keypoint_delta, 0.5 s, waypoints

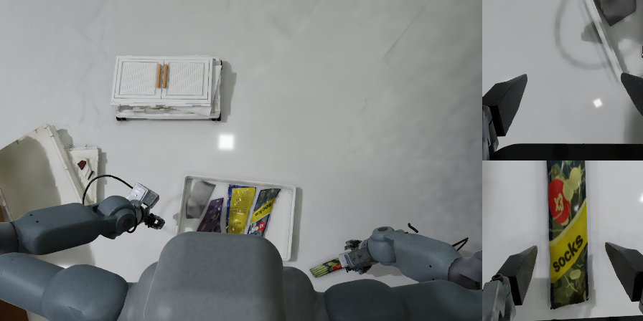R 366 1479 121, -10 99 -3, -34 0 94, 65. L -290 1366 251, 10 98 17, 86 1 -51, 83. Camera 1518, 0 95 30, 100 0 0

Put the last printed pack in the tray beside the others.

R499525498500500503503501495 L500500500504500497496501502
